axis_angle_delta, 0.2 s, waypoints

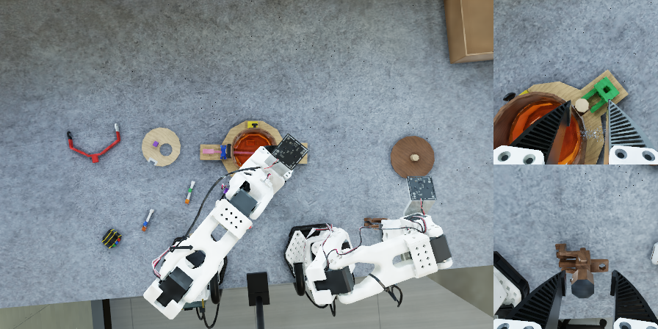R 25 -254 66, 0 0 -100, -6 -100 0, 31. L 167 -69 85, 41 -44 -80, -73 -68 0, 24. Camera 156 -9 696, 1 1 -100, -10 -100 -1

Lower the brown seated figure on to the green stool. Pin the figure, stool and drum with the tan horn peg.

right position: 0.0 -0.1 0.0; gripper: 0.2
left position: 0.0 0.0 0.2; gripper: 0.0
